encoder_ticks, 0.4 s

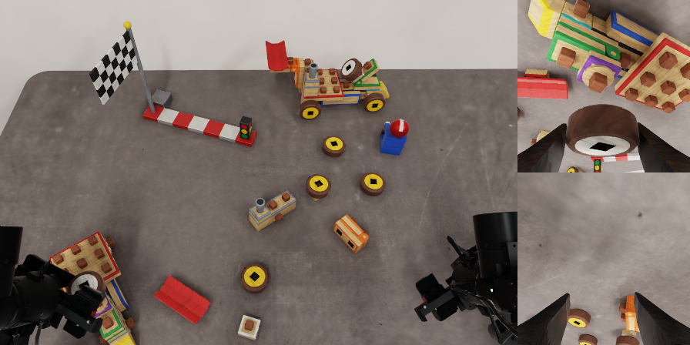R joints 0 57 41 -48 0 151, 238 -308 107, 42 -1 -91, -43 88 -21, 49. L joints -6 56 46 -52 12 -158, 229 242 136, 41 -25 -88, 50 86 -1, 52. Camera 19 -5 714, 58 -3 -81, -4 -100 0
2052,2697,2515,1507,2051,3771,49,1977,2681,2569,1458,2185,246,52

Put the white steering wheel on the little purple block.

2052,2697,2515,1507,2051,3771,50,1964,2640,2528,1478,2174,209,39
